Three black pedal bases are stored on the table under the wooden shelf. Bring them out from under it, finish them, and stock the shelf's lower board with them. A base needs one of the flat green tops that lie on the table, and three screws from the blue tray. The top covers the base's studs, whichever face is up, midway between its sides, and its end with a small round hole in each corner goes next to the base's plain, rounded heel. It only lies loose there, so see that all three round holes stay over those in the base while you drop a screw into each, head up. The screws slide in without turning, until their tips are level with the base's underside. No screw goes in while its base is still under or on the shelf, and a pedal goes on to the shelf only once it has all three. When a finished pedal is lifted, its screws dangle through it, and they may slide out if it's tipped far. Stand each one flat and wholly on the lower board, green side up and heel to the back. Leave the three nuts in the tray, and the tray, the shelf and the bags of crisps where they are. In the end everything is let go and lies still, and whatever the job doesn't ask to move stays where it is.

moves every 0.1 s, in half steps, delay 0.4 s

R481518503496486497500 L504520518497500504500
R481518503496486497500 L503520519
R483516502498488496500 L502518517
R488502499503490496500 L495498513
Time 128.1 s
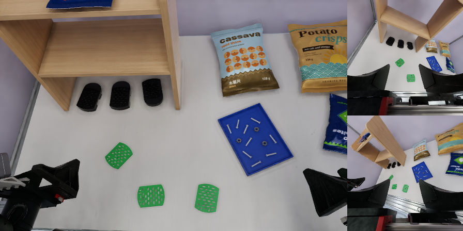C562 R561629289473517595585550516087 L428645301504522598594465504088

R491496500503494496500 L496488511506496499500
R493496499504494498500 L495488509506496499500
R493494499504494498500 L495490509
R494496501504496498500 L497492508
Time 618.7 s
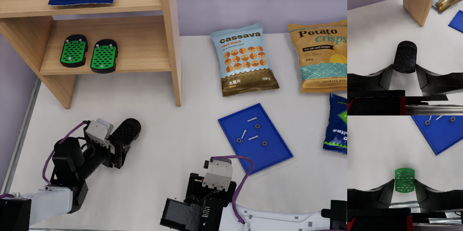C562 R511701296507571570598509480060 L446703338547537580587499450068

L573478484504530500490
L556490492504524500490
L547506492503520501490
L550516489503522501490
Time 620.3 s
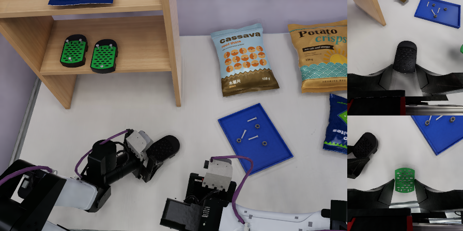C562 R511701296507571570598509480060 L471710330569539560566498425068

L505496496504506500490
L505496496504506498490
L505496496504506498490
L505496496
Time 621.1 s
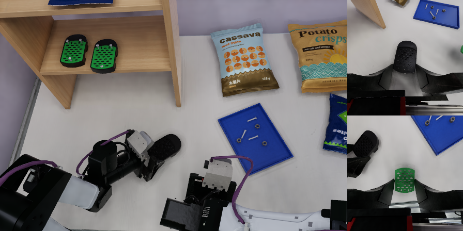C562 R511701296507571570598509480060 L472710331571537560565499424068

L497504499
hold
hold
hold
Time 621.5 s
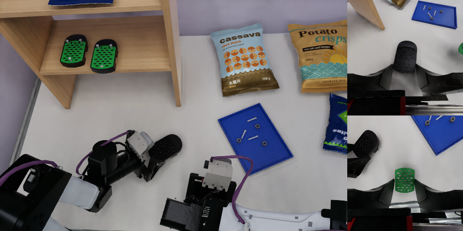C562 R511701296507571570598509480060 L473709330572536559563500423068

R497498508500488500490 L499502498498498501516
R495496518500476500490 L500500500498498501516
R492494529500460500490 L498500501498498501516
R477486536499450503490
R464484536498440505490
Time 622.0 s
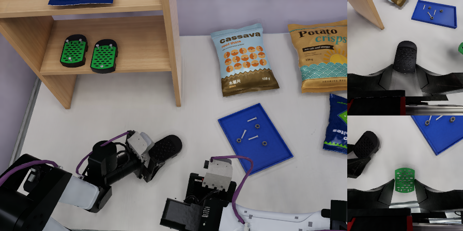C562 R511701296507571570598509481060 L473710330572536559563499423068

R457486535498436505490
R454488534498432505490
R451488533501430506490
R450486534502428508490 L497484499504498498500
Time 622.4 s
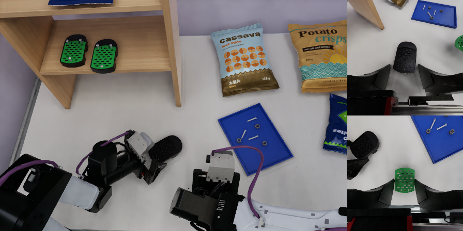C562 R514701300501571570600505494060 L473710330572536559563499423083

R449484532502428508490 L495468498509498496500
R447480533503426510490 L493452495515498495500
R447480533503426512490 L491446491517498494500
R449482532503426512490 L487438486516498497500
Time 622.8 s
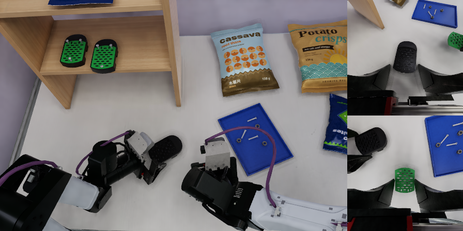C562 R514702307485574566598503519060 L473710330572537559564499423083

R449484532503426512490 L482434486515496499500
R447486528503428512490 L470434499511486499500
R445486529505430511490 L459444511504476500500
R442476526507440514490 L457476517495474503500
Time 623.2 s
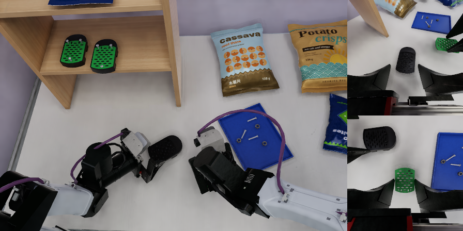C562 R513701313468575558589503545060 L472701330573528563564504424083

R441470529508440516490 L451480531491466500500
R443470533508442516490 L448468543491462495500
R448472530508448516490 L454460547495464494500
R453478527504446513490 L450444553498460492500
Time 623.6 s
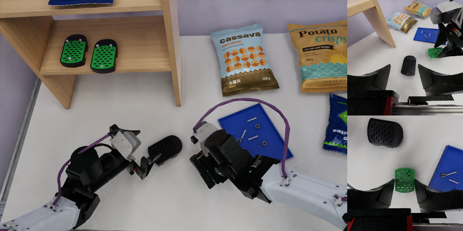C562 R513703317456578545574503567060 L469686330570517569568511428083

R458480523503444512490 L449440554500458491500
R459480520502448513490 L452448548498462492500
R461480521502448513490 L450442552502460490500
R462482519502444513490 L445440551502458490500
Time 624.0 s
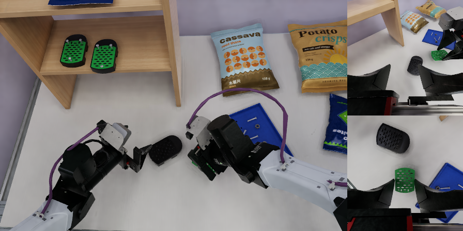C562 R510702322446576536559503580060 L463681334559518579579508439083

R463482516502448513490 L450446549502460490500
R464484518502446513490 L445436551505458491500
R467484514500446513490 L443432552506456490500
R466484512500450513490 L448438548505460491500
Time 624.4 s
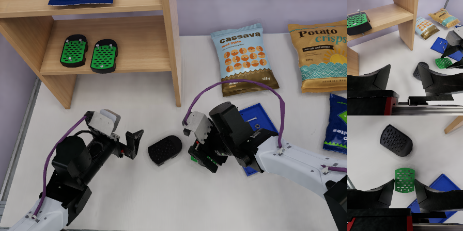C562 R509701326440576526543503590060 L456674340545516588588506454083

R469486513500448513490 L447438555505460491500
R470486511498446514490 L447444560503460492500
R470486511498450514490 L450452558504462494500
R470488512496446515490 L461458561504470494500
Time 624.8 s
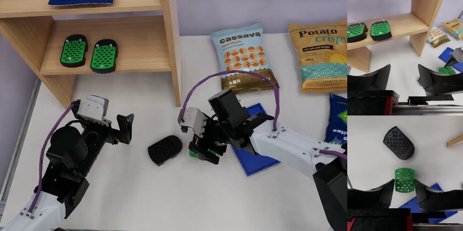C562 R507701331436576514524503597060 L450665346529512595596503471083

R473488509495446513490 L471468559503478496500
R471486505495452513490 L479476553503486496500
R475488503494448514490 L486480536503490496500
R478488500494448514490 L492482520503494496500
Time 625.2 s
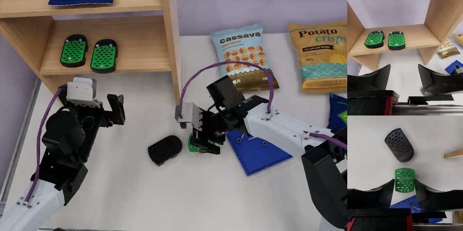C562 R506700336435576502505502600060 L444657353513509599599501487083

R476488501492454515490 L494480514505496497500
R480492496490458516490 L494482514505496497500
R481492489489462514490 L495484513504496498500
R479488494490464516490 L495484513504496498500
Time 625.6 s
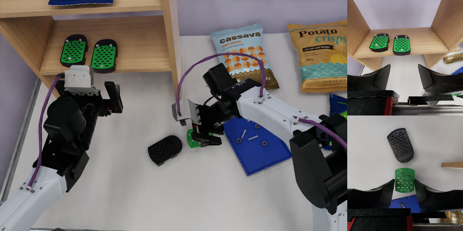C562 R505700340436576489484501599060 L442656358507510599600501493083

R479490493490468516490 L495486513
R480490492488470517490 L495490509
R480490492487470515490 L497496504
R480490490487476515490 L499496503
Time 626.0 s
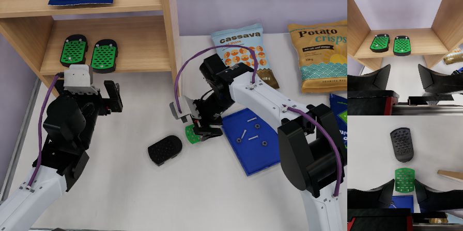C562 R504700344440577478466500594060 L441655359506509599600500494083

R481490485487484515490 L501496502
R484492477485492514490 L501496502
R482490482487496515490 L501496502
R479490488488498517490 L503496501
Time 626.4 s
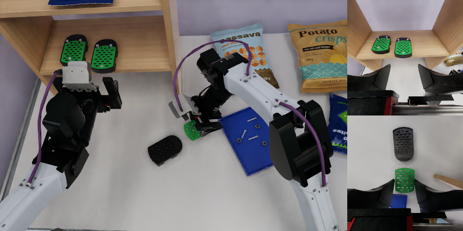C562 R503700347443577471453499588060 L441654360505509599600500495083

R476490492490500516490
R477490494490500516490
R480492492493500512490
R486494494494500510490
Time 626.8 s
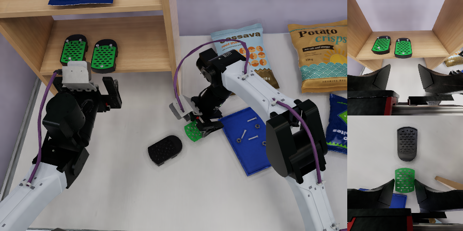C562 R503700345445576466449501586060 L441654360505508600600500495083

R491494495496500506490
R496496497
hold
hold
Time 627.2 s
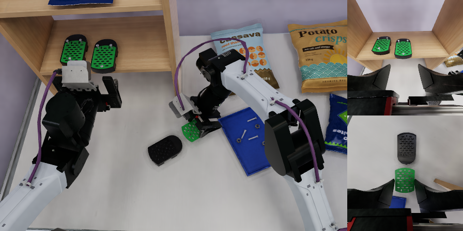C562 R501699345441572464448501586060 L441654360505508600600500495083

hold
hold
R474504488 L501504520498502501500
R447506475 L502506541496502502500
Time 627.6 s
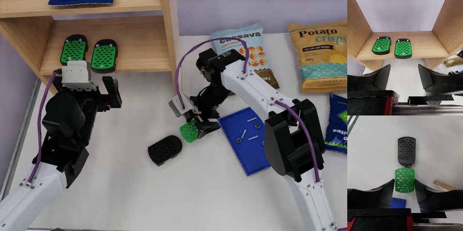C562 R500698344439570463448501586060 L441654360505508600600500495083

R451506477503502501490 L503504538
R433506464 L500504536496502502495
R423502456503502501490 L499498530498502501495
R414490460506502504490 L500496536498500501500
R429480468509502505490 L500500527
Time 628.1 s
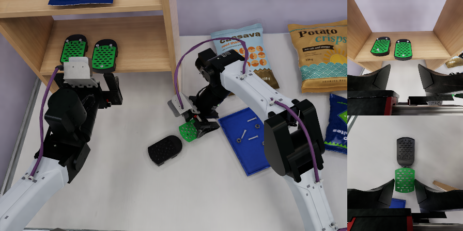C562 R499699344439570463449501586060 L441654364504510599600500496083

R435476476509504505490 L500506522
R445474483509504505490 L498506519
R450476484509506505490 L497504521498500501500
R454476483509504505490 L498502519
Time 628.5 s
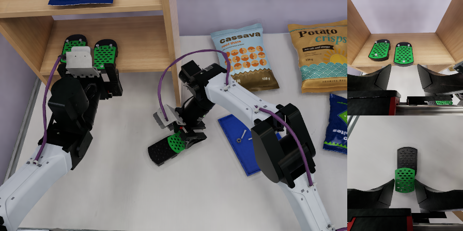C562 R489704337441570461448504585060 L441654369503511599600500497079

R457478481508502503490 L499500516
R466476485508502503490 L498498510
R474482488507502501490 L497500513
R481488494507502501490 L497500513498502501500
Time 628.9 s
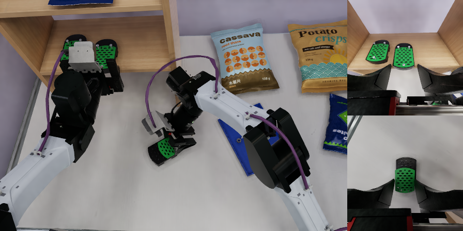C562 R482705334440570461449503586060 L441655372503512599600501497079

R487494495 L499500516
R486500494504502500490 L500500518
R488504493 L499504516
R487504491504500498490 L499508512
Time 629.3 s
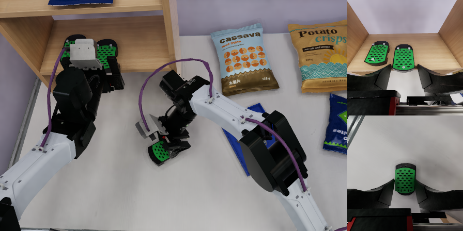C562 R479705332440570462449503586060 L441656374502512599600501498079

R487504491 L498506505
R488504493 L501504502
R488504493
R488504493
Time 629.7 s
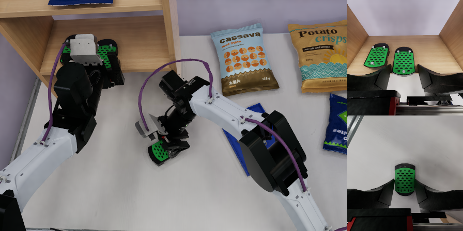C562 R478705333439570462450503586060 L441655377502512599600500498079

R488504493
R492504493 L500504500
L499504498
R508498507
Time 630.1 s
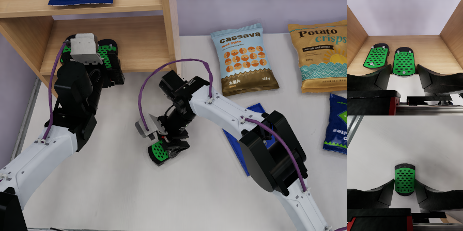C562 R478705333439570462450503586060 L441655378502512599600500498079

R509496509
R509496509 L499504498
R509496509 L497504499
R508496507
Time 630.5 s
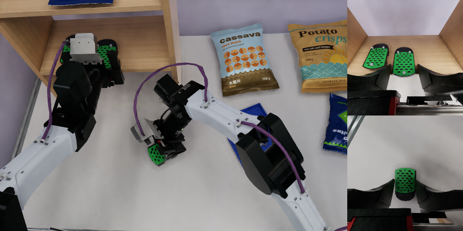C562 R475706330440570462448502585060 L441655378503512599600500497079

R507496505
R504498505
R504498505
R504498505
R504496505 L500502500500498500460
R504496507 L500500500500498500460
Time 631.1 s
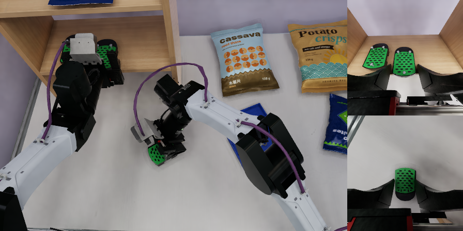C562 R475706330440570462448502585060 L441655378503513599600500497079

R503496505 L502500499500498500460
R503496505 L502500499500500500460
R501496506 L502500499500500500460
R501494506 L502500499500500500460
R501496506
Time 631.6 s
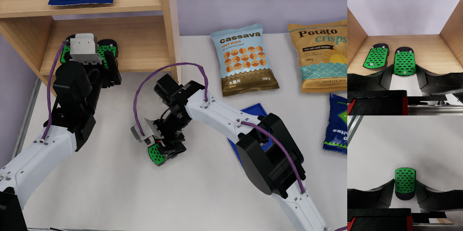C562 R476706331440571463448501586060 L441656378503513599600501497065

R501494506
R501496506
R498496505
R496496500 L500494500
R491496495 L500488500502498499490
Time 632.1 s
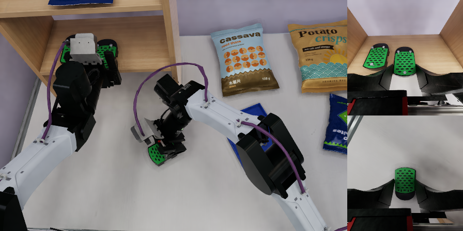C562 R476706331440571463448501586060 L441656378503513599600501497065

R489498492498496505490 L499482498
R489498492496496506490 L497476499505498497490
R490498494497496504490 L497472499507498496490
R490498494495498504490 L499466498510498497490
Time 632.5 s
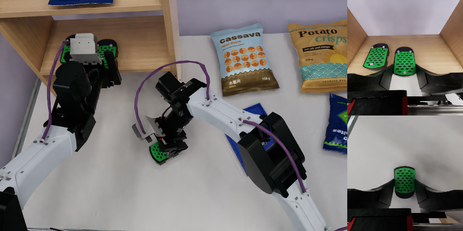C562 R477706333441572465450501586060 L441656378503513599600501497065

R492500493495498504490 L499466498508498498490
R497508490 L497466499508498498490
R500510491 L497466499508498498490
R501512493 L499466498510498497490
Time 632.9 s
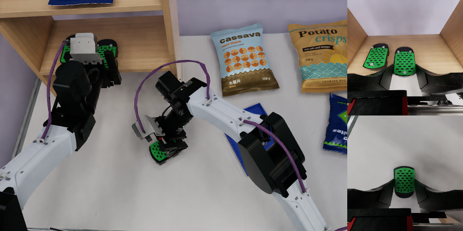C562 R477705333440572465450501586060 L441655378503513599600501497065

R502512495 L499466498510498497490
R505512496 L497466499510498497490
R505514496 L499466498510500497490
R505512496 L501468497507500496490
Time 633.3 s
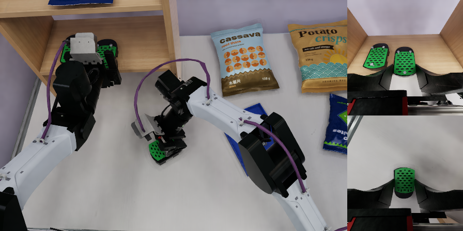C562 R476704333439571464449500586060 L441655378503514599600501497065

R504510498 L502474499507500496490
R501506502 L503484501
hold
L503504501
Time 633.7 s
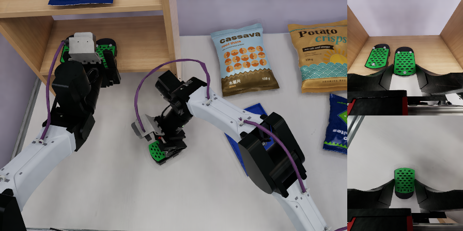C562 R476704332439570463449501586060 L440654377502512599600501498065

L503504501
L503504501
L503504501
L501504502
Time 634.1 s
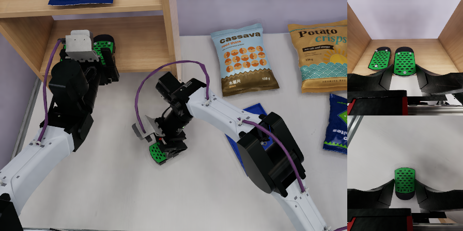C562 R477705332440570462449503586060 L440651377502510600600500498065

L501504502
L501506502
L501508502
L501508502
L500508500
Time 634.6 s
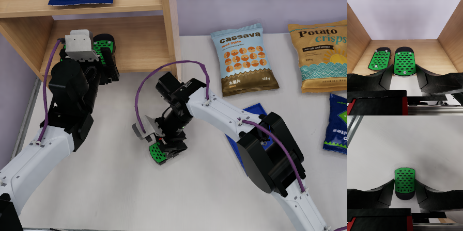C562 R477705332440570462449503586060 L440650377502509600600500498065

L500508500
L500508500
R501500502502498499490 L503510510496502502490
R501500502500494500490 L503514519
L502512528494502501490
L501500533
R505500496 L501488533
R503496496 L500490527
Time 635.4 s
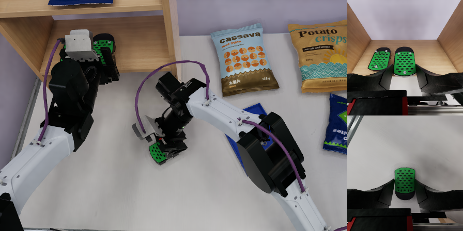C562 R476705332440570462449502586060 L440651378502509600600500498065

R503496496 L496498520
R501496497 L494504514
L491504509498498501490
L492506506
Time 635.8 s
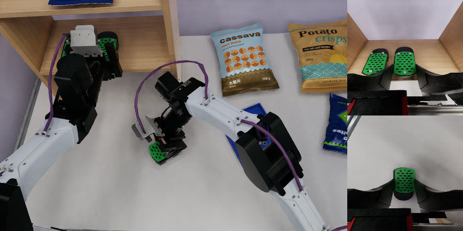C562 R476706332440571462447501585060 L442653382503511599600500497065

L491508504496498502490
L491508504
L491506504
L491504504
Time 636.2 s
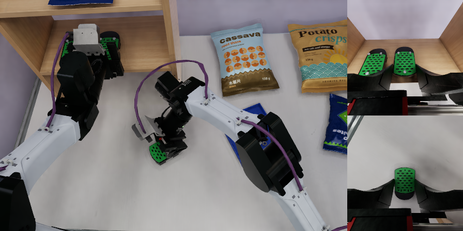C562 R476705332441571461447502585060 L442654384503512599600500497065

L491502504
L492500502
L492500502
L492500502
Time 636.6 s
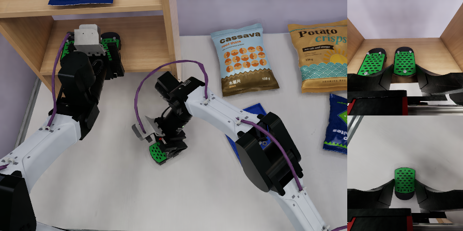C562 R476706332441571461447502585060 L442655384503513599600500497065

L495500503
hold
hold
hold
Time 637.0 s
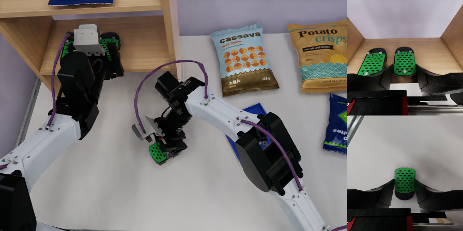C562 R476705332441570461447502584060 L442655384503513599600500497065

hold
hold
hold
R502502499 L502502499
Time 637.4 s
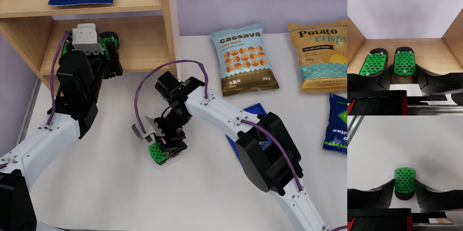C562 R476705332441570461447502584060 L441655384502513599600500498065

R503502501
hold
hold
L502504499500500500514
L502504499500500500514
L502504499500502500514
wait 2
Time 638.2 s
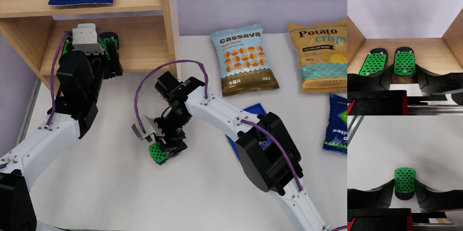C562 R476705332441570461447502584060 L441655384502514599600500498065

hold
hold
L499504498
L499504498
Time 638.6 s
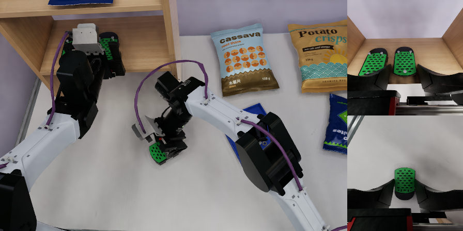C562 R476705332441570461447502584060 L441655384502513599600500498079

L499506498
L499506498
L498500479
L497492462503500501500
L497492430
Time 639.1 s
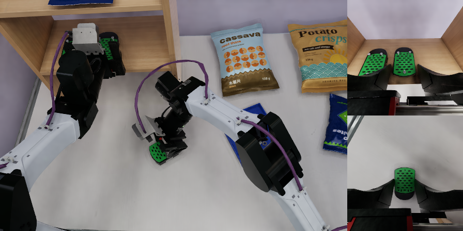C562 R476705332441570461447502584060 L441655385503513599600500497079

L498480410506504499500
L499482429
L503486429506504499500
L506498426504506500500
L506514408502508499500
L502514405502516499500
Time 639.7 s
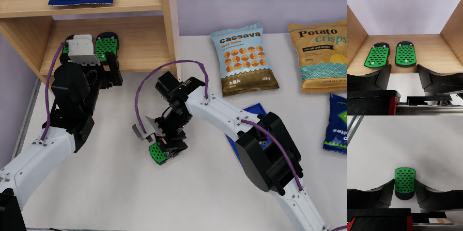C562 R477706332441570461447502584060 L439655375503512599600500497079

L501520411500524500500
L502534417496530500500
L495556422488536503500
L495570422484544503500
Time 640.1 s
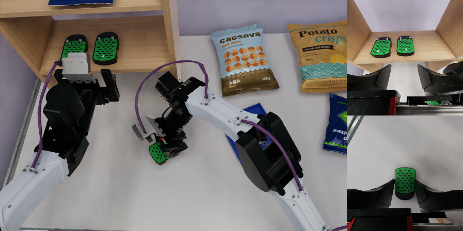C562 R477706332441570460447503584060 L439655364505510599600500495079

L502564437482542504500
L512568434482548504500
L523570429483554506500
L519566435485546505500
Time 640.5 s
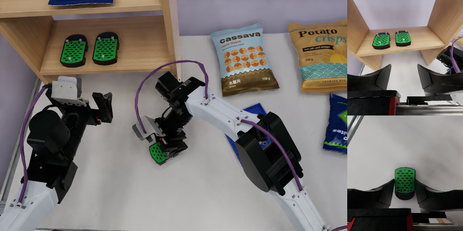C562 R477706332441570460447503584060 L437657352517508598598500483079

L525568428483548506500
L532568424483554506500
L526560436484544503500
L532568429482548504500
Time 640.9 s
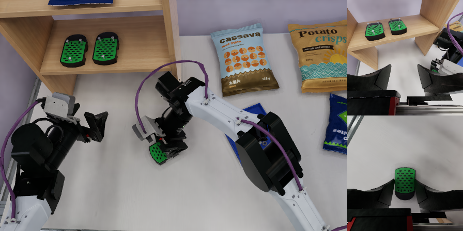C562 R477706332441570460447503584060 L434665344534513593594501466079

L542570422482554504500
L535562431484544503500
L542568426481546503500
L550572420481550503500
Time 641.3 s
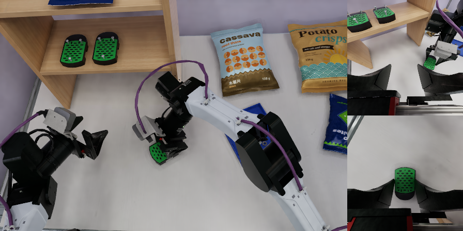C562 R477706332441570460447503584060 L435671337550518585586502449079

L540564431481542503500
L543566425481544503500
L548564421482548504500
L543550432486540503500
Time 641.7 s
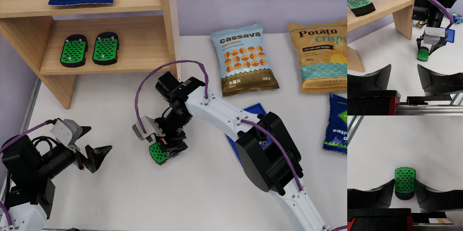C562 R477706332441570460447503584060 L439677330565523572574504432079

L543548434487540502500
L542538439491538500500
L542536441490536498500
L536530447490530498500
